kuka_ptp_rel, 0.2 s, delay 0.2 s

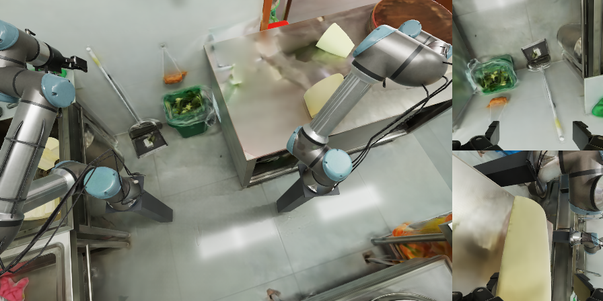R joints 41 -56 81 -54 -75 -82, 427 -626 385, -37 80 -47, -20 43 88, 88. L joints 72 -125 112 -102 -82 -15, 376 508 649, 44 1 -90, 1 100 2, 87. Camera -270 -9 1331, 38 -2 -92, -8 -100 -1

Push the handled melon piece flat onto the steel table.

R: PTP_REL {A1 0.06, A2 -0.24, A3 -0.48, A4 0.70, A5 0.06, A6 0.02}
R: GRIP(87.2)
L: PTP_REL {A1 0.72, A2 0.17, A3 0.36, A4 -0.19, A5 -0.15, A6 -0.32}
